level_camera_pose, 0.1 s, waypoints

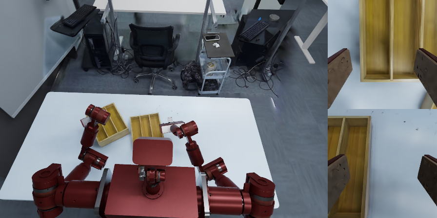R 52 1064 628, -14 76 63, 98 1 20, 60. L -383 1025 604, -18 94 30, 86 0 52, 60. Camera 1217, 2 82 57, 100 -2 0
R513766407486576563598501520060 L404756401482594530586500552060

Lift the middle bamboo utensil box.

R508776407484577562597500525059 L404757401482594529586500552060
